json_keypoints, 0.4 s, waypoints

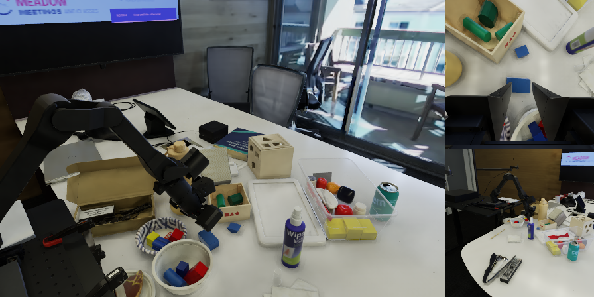R 491 -24 84, 44 -15 -89, -4 -99 15, 35. Camera 126 -509 638, 59 66 -46, 74 -67 -1
{"arm": {"points": [438.1, -5.5, 190.7, 491.5, 3.3, 80.1, 489.5, -51.3, 88.7]}}

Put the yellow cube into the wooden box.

{"arm": {"points": [426.7, 22.0, 188.5, 470.5, 37.9, 74.4, 448.7, -13.7, 72.6]}}
